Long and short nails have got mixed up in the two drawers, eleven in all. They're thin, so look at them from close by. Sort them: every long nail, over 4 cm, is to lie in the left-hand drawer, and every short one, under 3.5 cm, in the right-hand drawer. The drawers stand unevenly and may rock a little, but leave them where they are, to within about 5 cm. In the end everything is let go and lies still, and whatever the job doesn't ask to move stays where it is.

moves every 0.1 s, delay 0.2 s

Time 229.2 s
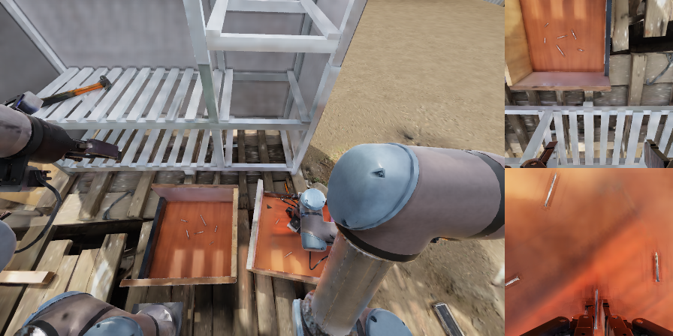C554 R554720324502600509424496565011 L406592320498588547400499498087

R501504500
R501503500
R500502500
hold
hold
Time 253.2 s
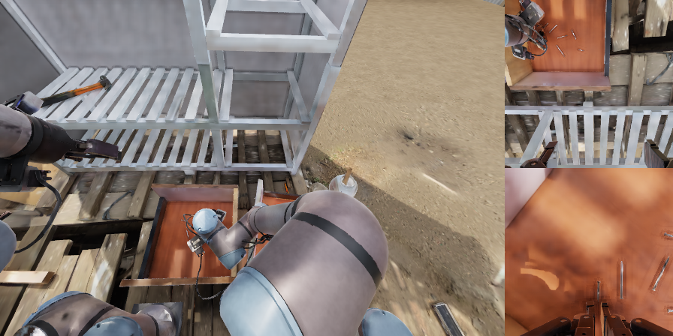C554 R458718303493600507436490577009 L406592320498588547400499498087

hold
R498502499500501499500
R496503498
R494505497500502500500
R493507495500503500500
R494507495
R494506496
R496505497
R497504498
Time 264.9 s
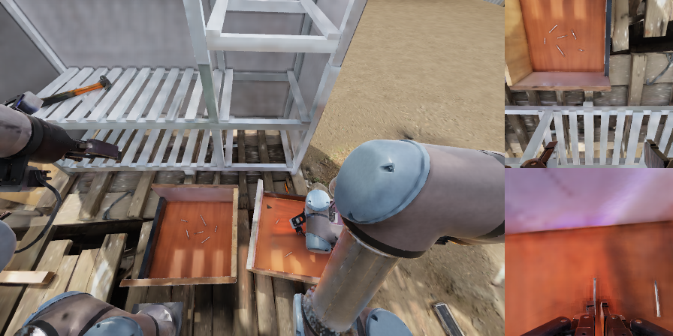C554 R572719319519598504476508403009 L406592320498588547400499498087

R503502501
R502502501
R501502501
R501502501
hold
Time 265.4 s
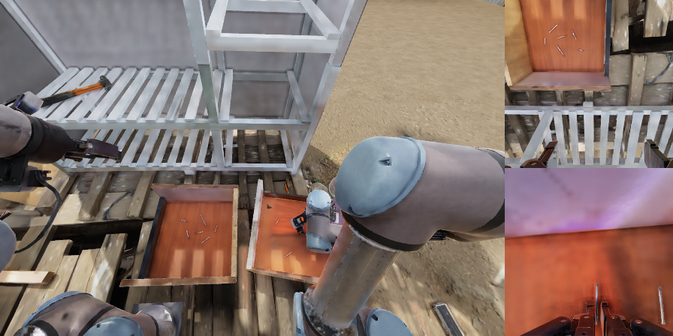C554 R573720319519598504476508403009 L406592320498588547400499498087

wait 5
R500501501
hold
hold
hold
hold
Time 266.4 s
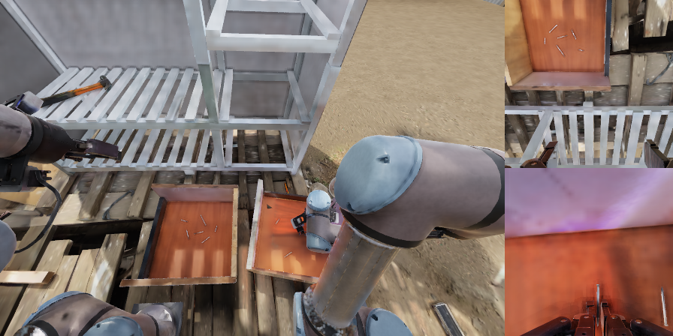C554 R573721320519598504476509403009 L406592320498588547400499498087

hold
R499500500500500500491
R500500500500500500491
R500500500500500500491
hold
R500497499
R499492498
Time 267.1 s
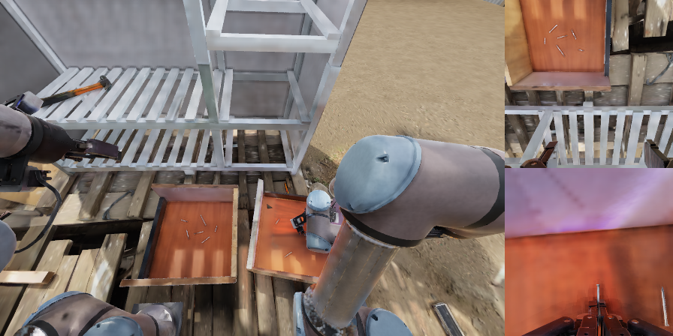C554 R573721320519598504476509403001 L406592320498588547400499498087

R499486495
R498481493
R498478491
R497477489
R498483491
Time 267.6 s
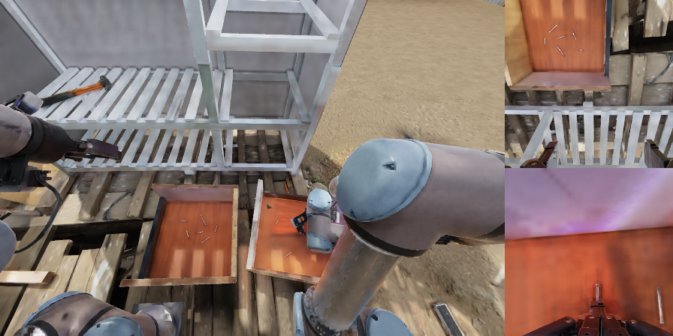C554 R573716319519598504476509403001 L406592320498588547400499498087

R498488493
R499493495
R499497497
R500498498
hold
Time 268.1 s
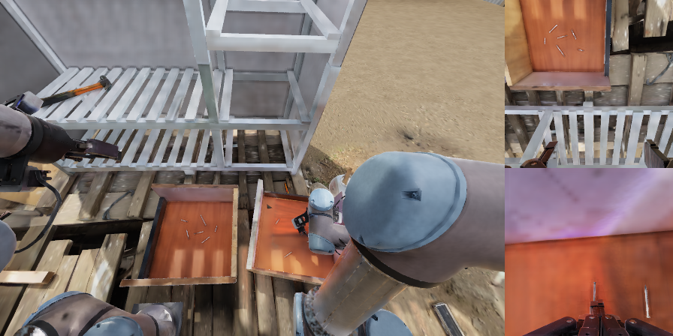C554 R572713317519598504476509403000 L406592320498588547400499498087

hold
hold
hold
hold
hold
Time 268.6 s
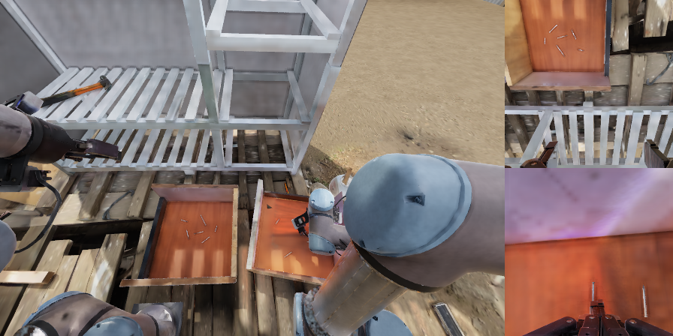C554 R572713317519598504476509403000 L406592320498588547400499498087

R501505501500501500514
R503510502500501499510
R504514503500501499510
R506517504500502499510
R507514504
R507511504
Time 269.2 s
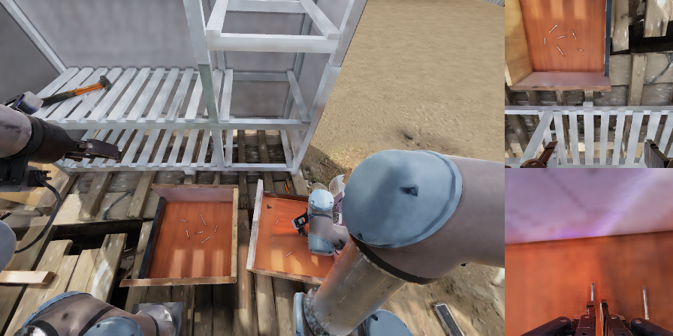C554 R573715317520598504476508403011 L406592320498588547400499498087

R506509503
R506508502
R505507502
R504507501
R503506501
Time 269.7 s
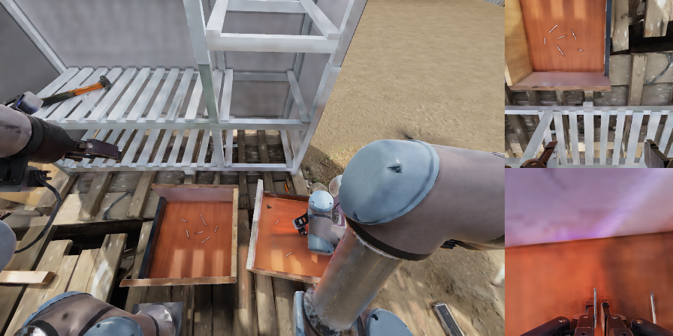C554 R575718317520598503475509404010 L406592320498588547400499498087

R501505501
R501504501500500499495
R500503501500500499495
R500503501500500499495
R500502501
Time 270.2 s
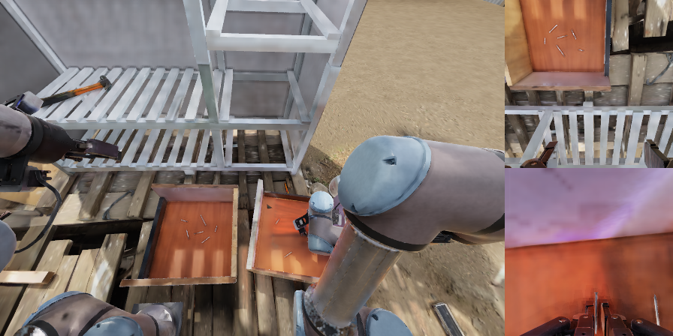C554 R576720317520598503475509404010 L406592320498588547400499498087

R500502501
hold
hold
hold
hold
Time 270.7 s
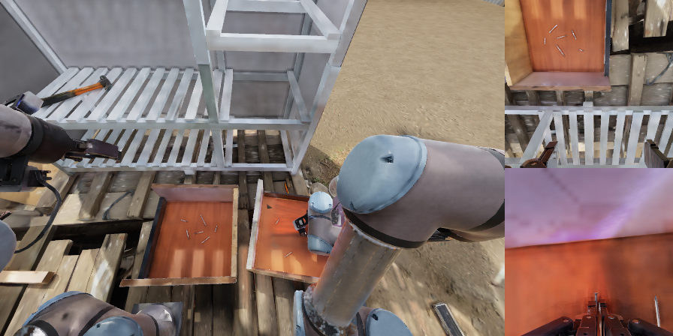C554 R576720317521598503475509404005 L406592320498588547400499498087

hold
hold
hold
R500501501
hold
hold
hold
hold
hold
R500501500
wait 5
R500500500500500500490
hold
hold
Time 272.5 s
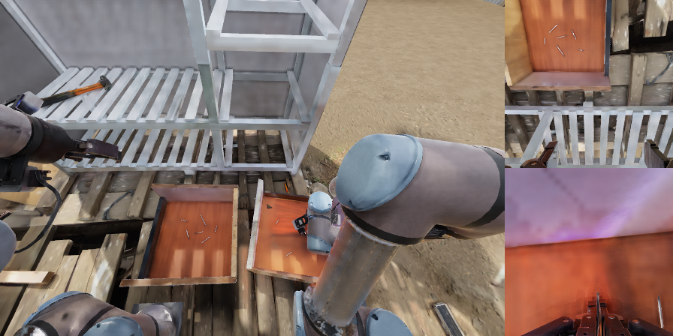C554 R576721318521598504475509404005 L406592320498588547400499498087

hold
R500498500
R500495499
R500489497
R499483495
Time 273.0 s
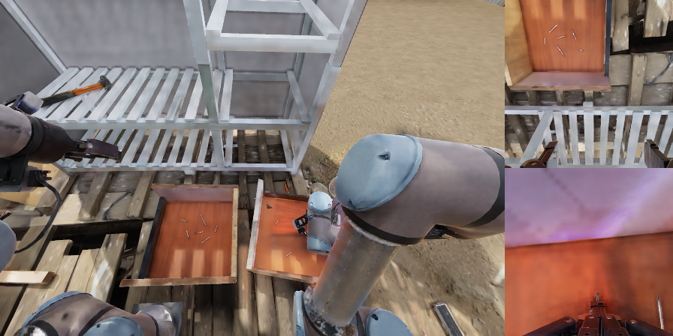C554 R576721318521598503475509404001 L406592320498588547400499498087

R498479492
R498478490
R498483491
R499488493
R499493496
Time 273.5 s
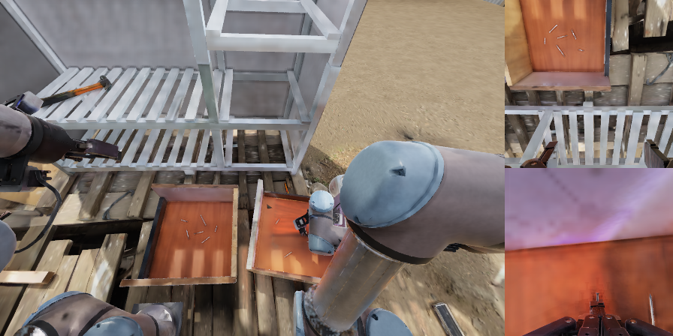C554 R575715316521598504475509404001 L406592320498588547400499498087

R499496497
R500498498
hold
hold
hold
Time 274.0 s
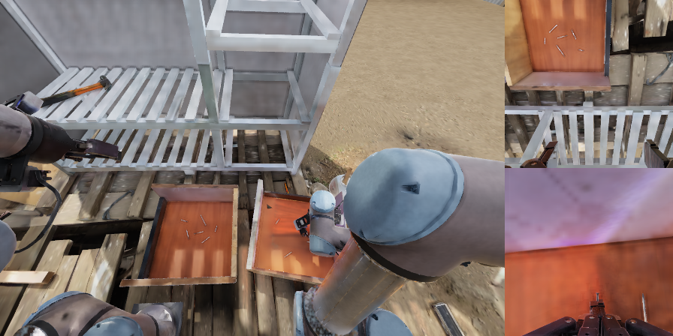C554 R575714315521598504475509404001 L406592320498588547400499498087

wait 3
R500494501
R499488501
R494473501
R490460501
R475444502501500501499
R462432502
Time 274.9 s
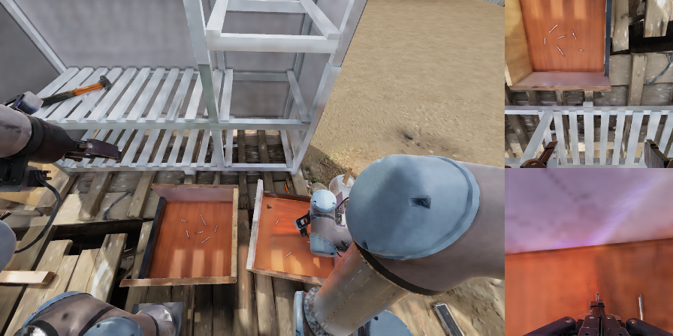C554 R574710315521598503475509404001 L406592320498588547400499498087

R444427502501500502499
R429426501
R415431501500499503499
R406437500500499503499
R398446500500499503499
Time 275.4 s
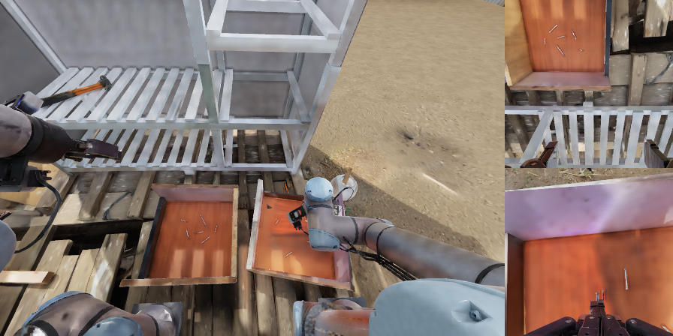C554 R560690316519598504475509404001 L406592320498588547400499498087

R393452500500499503499
R389461500500499503499
R387467501500499504499
R385475500500499504499
R384480500500500504499
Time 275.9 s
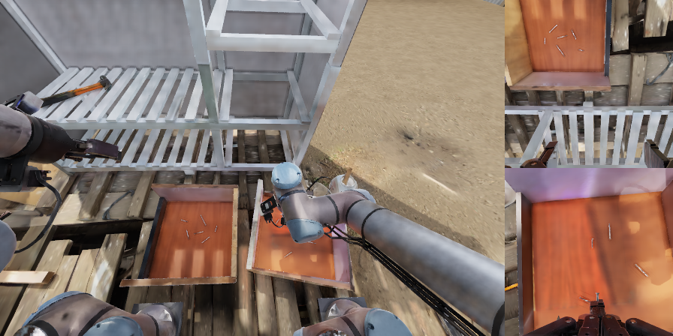C554 R529675316516599504476508403001 L406592320498588547400499498087

R383487500500500504499
R382492500500500504499
R382496501500499504499
R382498501500499504499
R383509500500499503499
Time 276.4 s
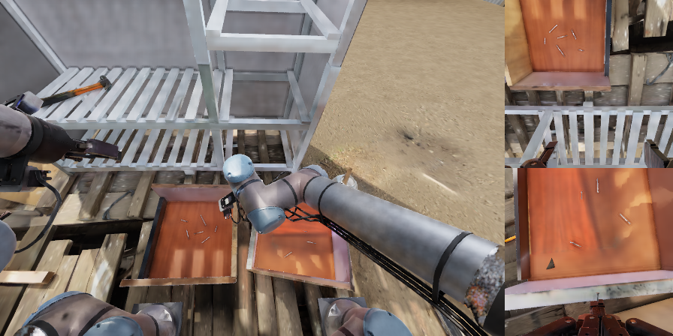C554 R495670317512599504476507403001 L406592320498588547400499498087

R385519500500499503499
R389533500500499503499
R393544500500499503499
R396554500501499503499
R399561500501499503499
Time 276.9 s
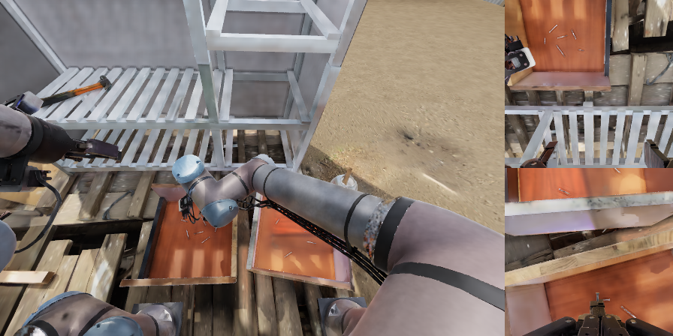C554 R461675318509600504476506403001 L406592320498588547400499498087

R404566500501499503499
R408568500500500503499
R417567500
R424565500500500503499
R435560500
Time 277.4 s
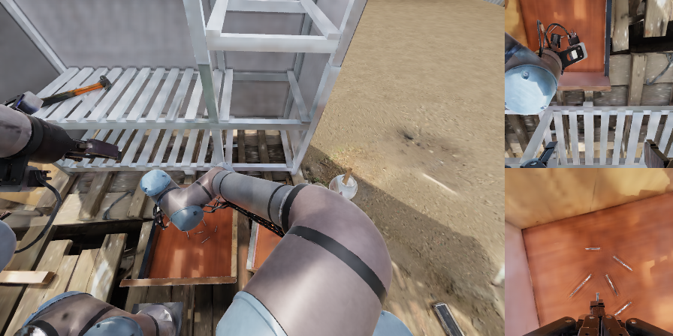C554 R430695318505600505477506403001 L406592320498588547400499498087

R444555500
R455547499
R464541499
R474532499
R482525499
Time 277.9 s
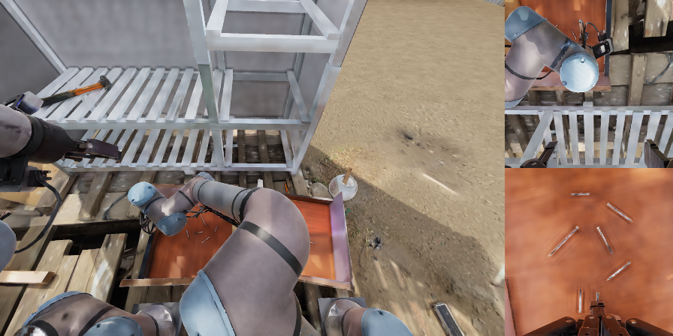C554 R415710318504600505477506403001 L406592320498588547400499498087

R489516499
R493510499
R496506499500500500514
R497503499500500500510
R498502499500500500510
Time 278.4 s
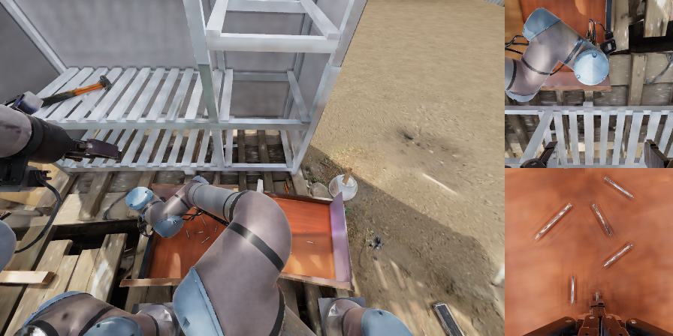C554 R411715318504600505477506403001 L406592320498588547400499498087

R498502499500500500510
R499501499
hold
hold
hold
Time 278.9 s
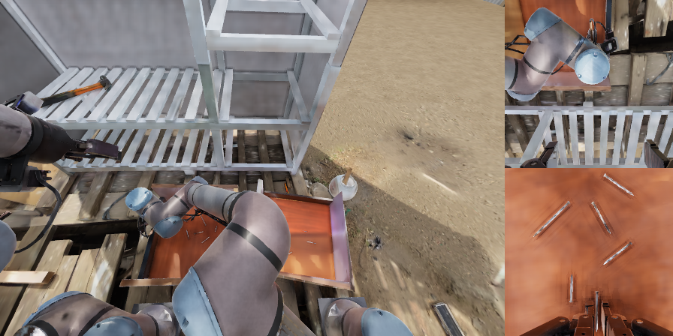C554 R411716318504600505477506403011 L406592320498588547400499498087

hold
R503498501
R505496503500500501500
R509495510501500504500
R513494517502499507500
R515495523502499509500
R516497524502499510500
R515500519502500508500
R513502513501500505500
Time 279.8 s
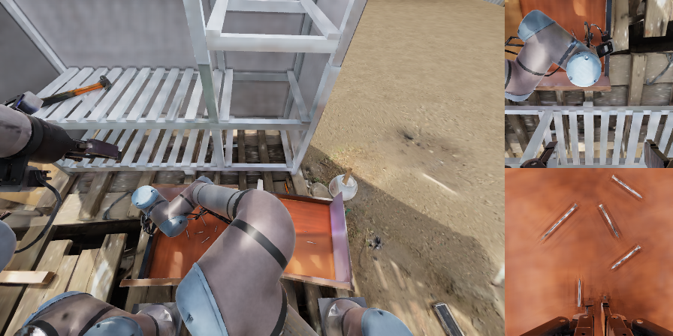C554 R413715322498600506477505403011 L406592320498588547400499498087

R510503508501500503500
R508504504
R505503503501500501494
R504502502500500500494
R502501502500500500494
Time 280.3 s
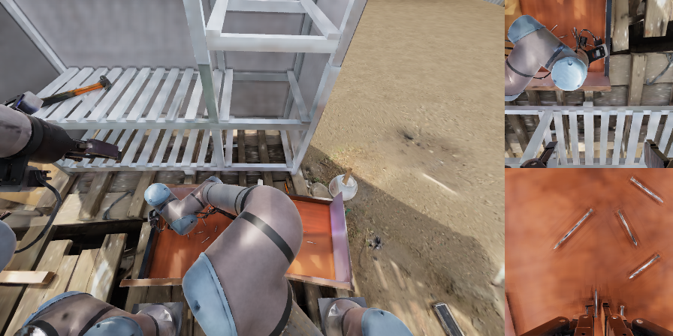C554 R416717325494600507477505403011 L406592320498588547400499498087

R502501501
R502502501
R501502501
R501503501
R501503501
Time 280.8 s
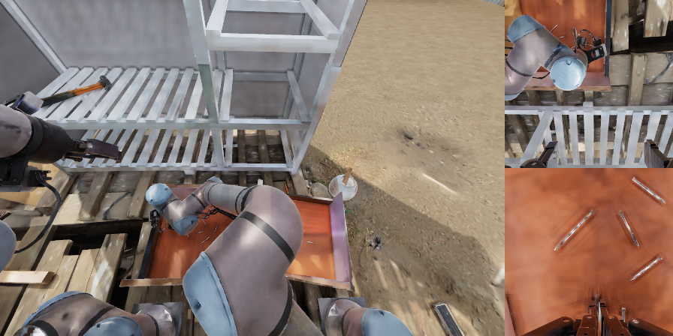C554 R417717325494600507477505403005 L406592320498588547400499498087

R501502501
R501501502
hold
hold
hold
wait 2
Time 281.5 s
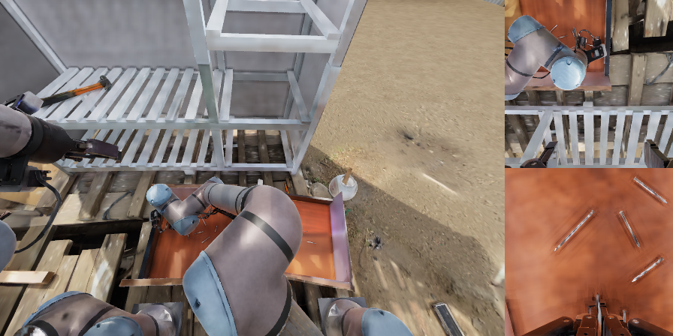C554 R417718325494600507477505403005 L406592320498588547400499498087

hold
hold
R500501499
R499502499
R499502499
R500502499
R500501499
hold
hold
R500501498
R499502498
R499502498
R500502499
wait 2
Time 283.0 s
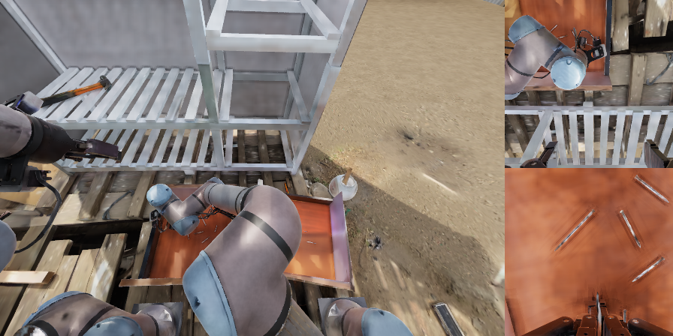C554 R417718325494600507477505403005 L406592320498588547400499498087

hold
R500501500500500500490
hold
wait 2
R501498500
R502496500
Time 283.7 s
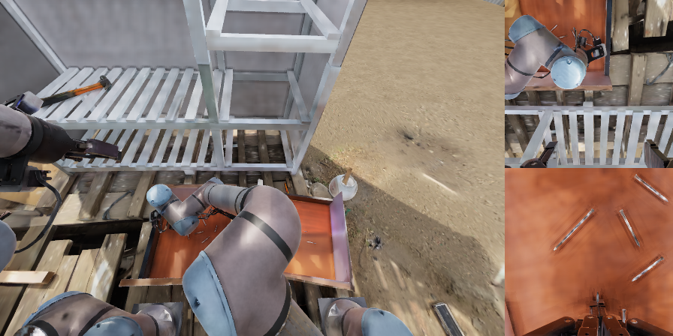C554 R417718325494600507477505403001 L406592320498588547400499498087

R503489501
R504483502
R504477504
R504474507
R504479506
R503485505
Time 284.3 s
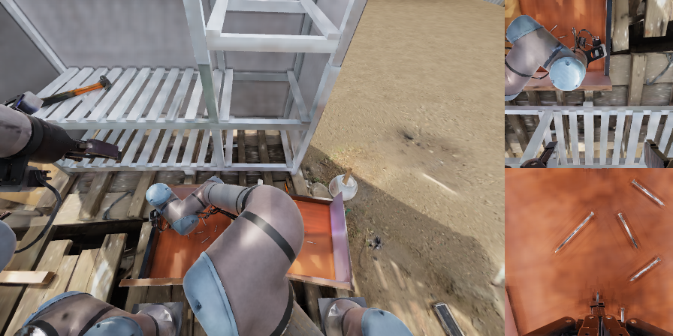C554 R417715325494600507477505403001 L406592320498588547400499498087

R502490504
R501493503
R500495502
R500496502
R500497501
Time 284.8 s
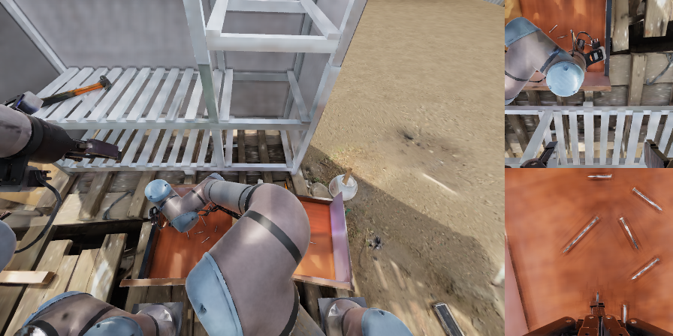C554 R418712326494600507477505403001 L406592320498588547400499498087

hold
hold
hold
hold
hold
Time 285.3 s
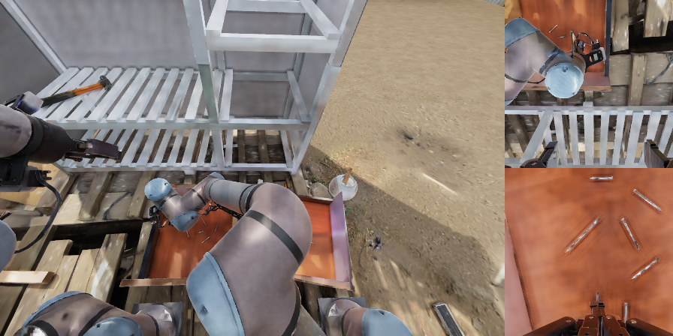C554 R418711326494600507477505403001 L406592320498588547400499498087

R501495499
R502489499
R508475498
R515463496
R531450494
R545440491500500498499
R562435488
R575434485500500497499
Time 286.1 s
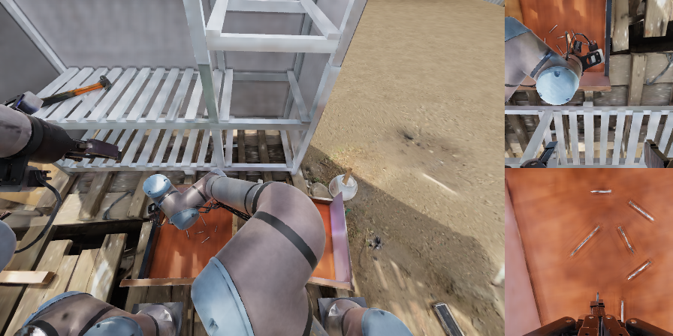C554 R424699325494600507477505403001 L406592320498588547400499498087

R586438483500500497499
R594443481500500496499
R600450480500499496499
R604456479500499496499
R608465478500499496499
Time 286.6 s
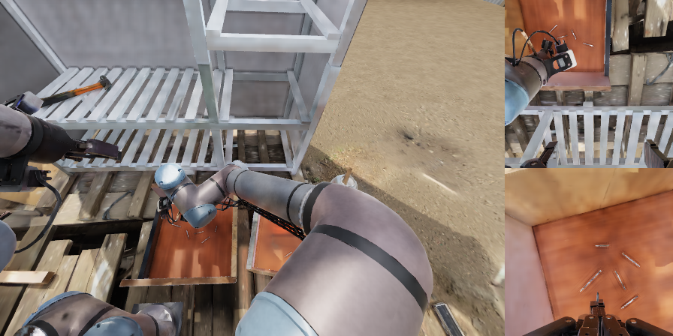C554 R446681321496600507477506403001 L406592320498588547400499498087

R610471477499500496499
R612480477499500496499
R613487476499500495499
R613495476499500495499
R613500476500500495499
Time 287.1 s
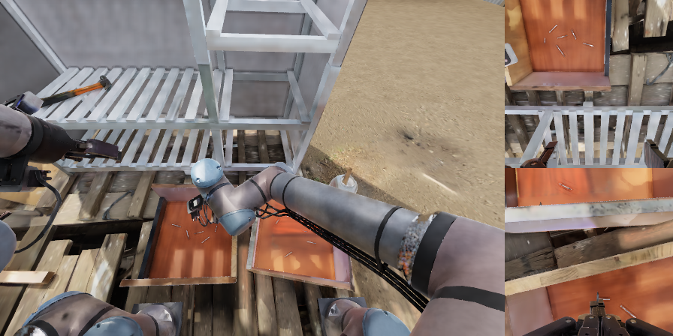C554 R479671315500600507478507403001 L406592320498588547400499498087

R613508476500500495499
R612515477500499496499
R609526477500499496499
R607536478499499496499
R601549479499500496499
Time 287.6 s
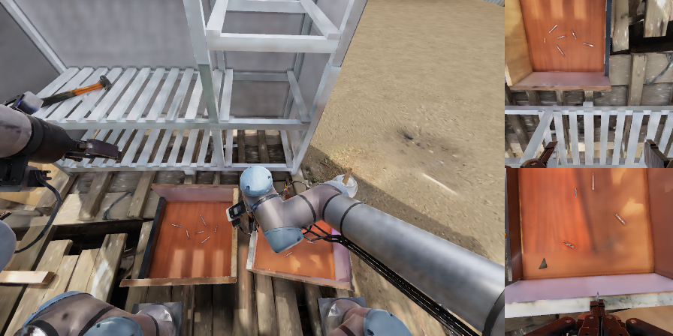C554 R513672309505600507479508403001 L406592320498588547400499498087

R596559479499500496499
R584569481500500496499
R575577483500500497499
R559580485
R547580487499500498499
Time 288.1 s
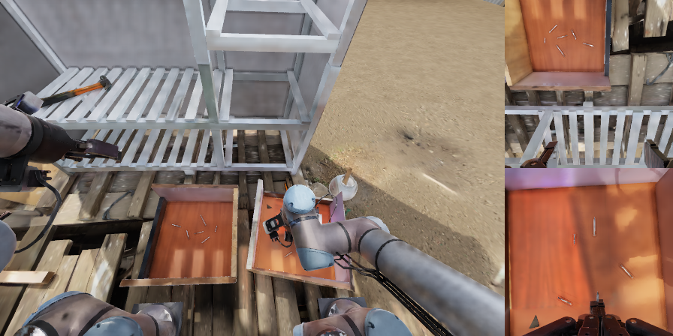C554 R541689304509599507479509403001 L406592320498588547400499498087

R533574490
R522568492
R513558494
R508550495
R504538496
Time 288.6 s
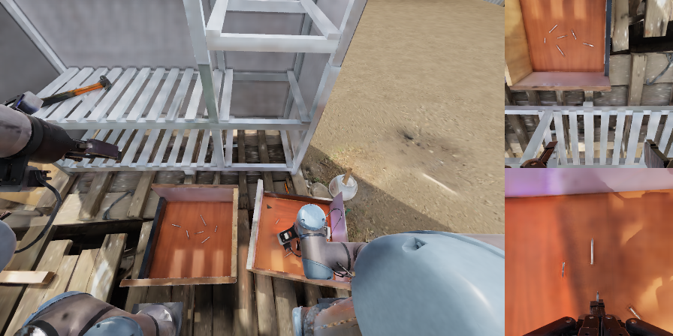C554 R553711302510599507479509402001 L406592320498588547400499498087

R502528496
R501518497
R501511497
R501506498500500499514
R501504498500500499509
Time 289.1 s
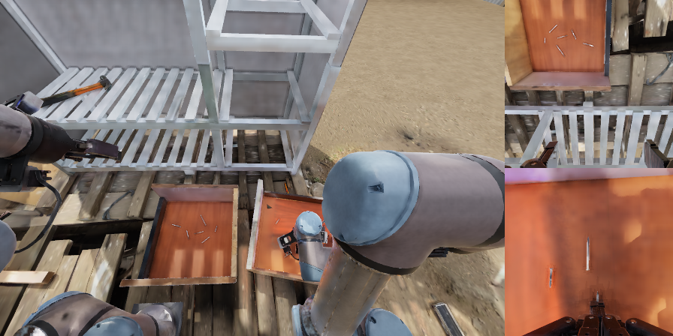C554 R554721301510599507480509402001 L406592320498588547400499498087

R501502498500500499509
R501502498500500499509
R500501498
hold
hold
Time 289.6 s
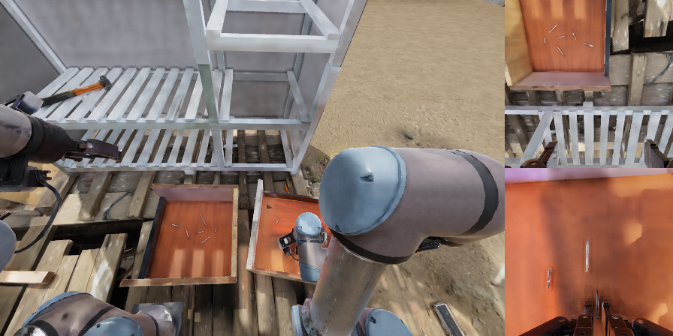C554 R554721301511599507480509403010 L406592320498588547400499498087

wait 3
R507497499
R513494499
R522493501499500499500
R529493503
R533496505499500497500
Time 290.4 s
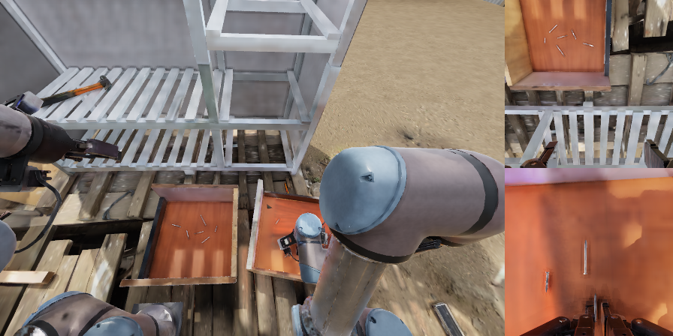C554 R556721301512599506480509402010 L406592320498588547400499498087

R536498505499500497500
R534501503
R532504501
R526505499
R520506499
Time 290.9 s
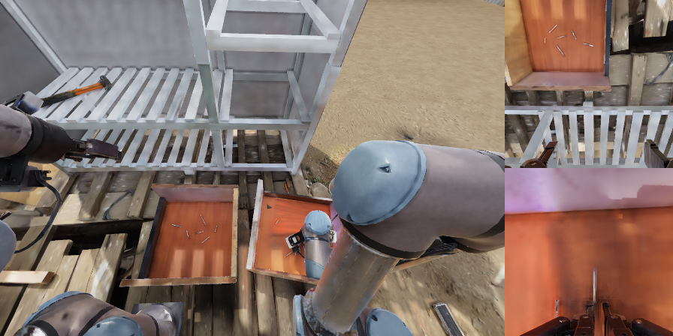C554 R565720302514599505480508402010 L406592320498588547400499498087

R513505499500500500495
R508504499500500500495
R504503500500500500495
R502502500
R501502500
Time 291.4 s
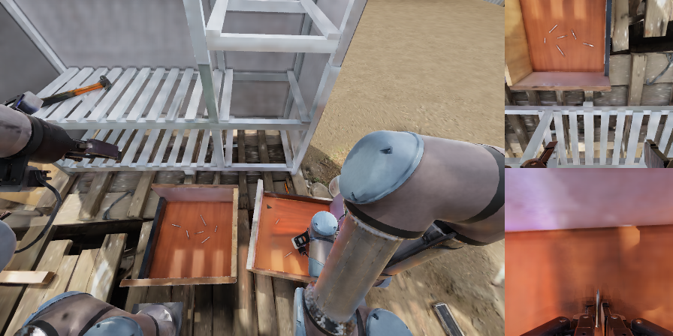C554 R570722301514599505480508402006 L406592320498588547400499498087

R501502500
R501502501
hold
hold
hold
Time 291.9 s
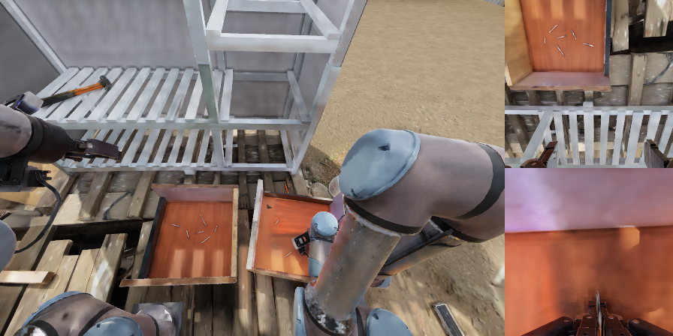C554 R570722301514599505480508402005 L406592320498588547400499498087

hold
hold
R500500500500500500490
hold
hold
hold
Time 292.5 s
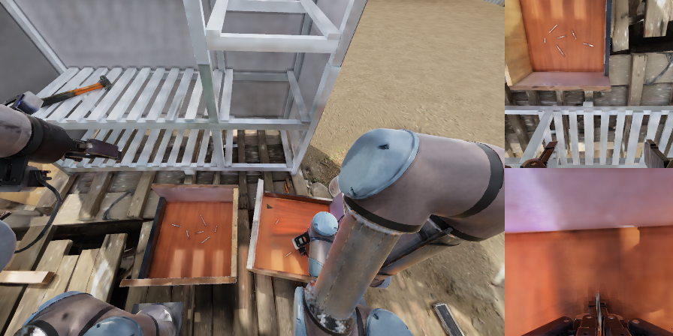C554 R570722301514599505480508402005 L406592320498588547400499498087

R500494500
R500492499
R500486497
R499481495
R499478493
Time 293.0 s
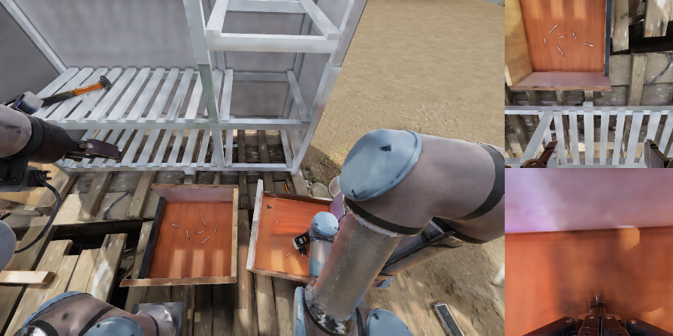C554 R570721301514599505480508402001 L406592320498588547400499498087

R498477491
R498482492
R498488494
R499493496
R499496498
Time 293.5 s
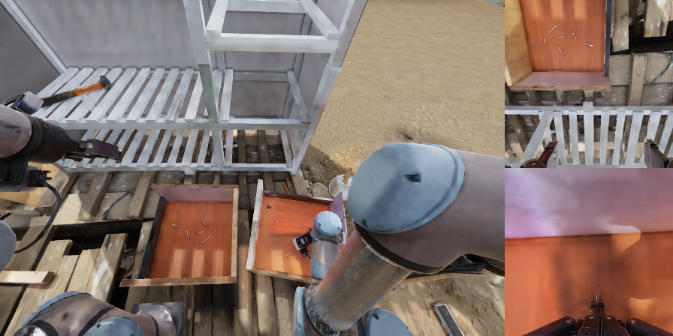C554 R570715299514599505480508402001 L406592320498588547400499498087

R500498499
hold
hold
hold
hold
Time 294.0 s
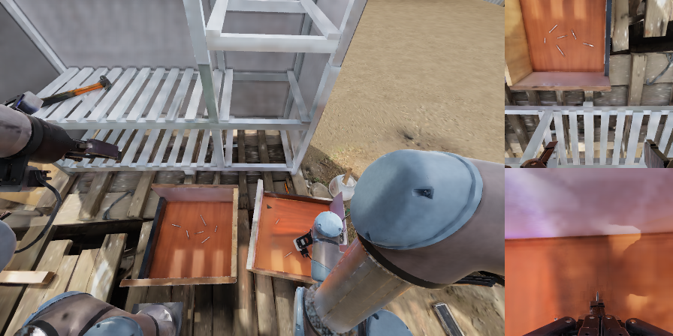C554 R570714298514599505480508402001 L406592320498588547400499498087

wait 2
R499494501
R499488501
R496472501501503500499
R493459502501505501499
R483441503502510502499
R474427504502513503499
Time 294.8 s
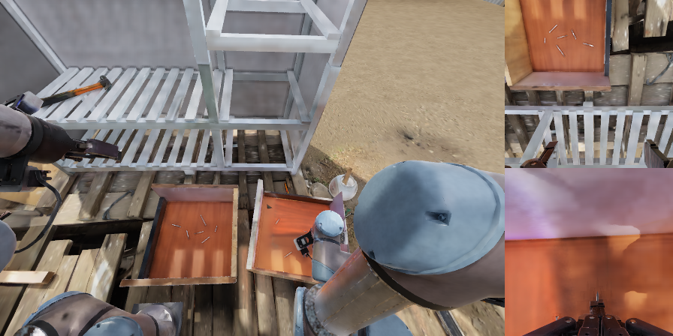C554 R569711298514599505479508403001 L406592320498588547400499498087

R458419506503518503499
R445414508503521504499
R430418509503525504499
R420423510503527505499
R410434511503530505499
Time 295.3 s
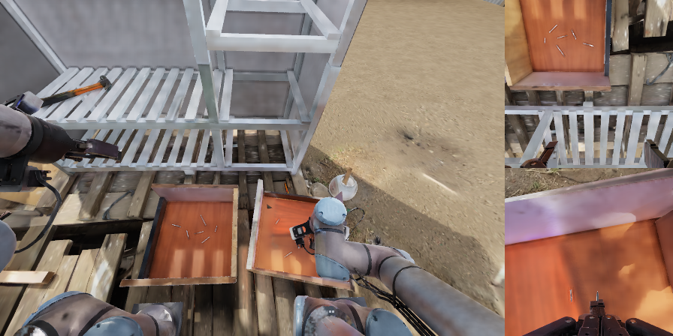C554 R556686301512599505460510409001 L406592320498588547400499498087

R403443512502531506499
R398455513502533506499
R394465514502534506499
R392476514502535506499
R390484515502535506499
